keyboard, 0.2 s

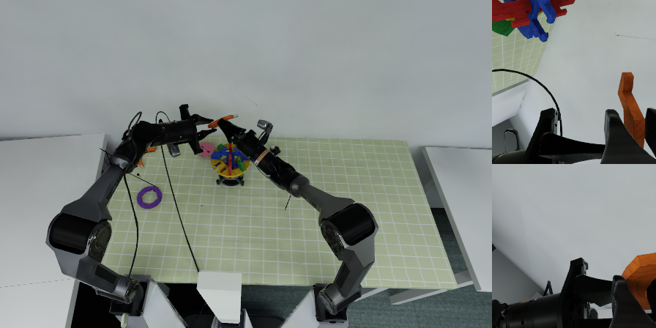R -50 606 543, -74 -24 63, 25 76 59, 19. L -94 635 556, 70 44 56, -33 -50 80, 22. Camera 944, 2 83 55, 100 -2 0

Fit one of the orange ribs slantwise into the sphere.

R> x19
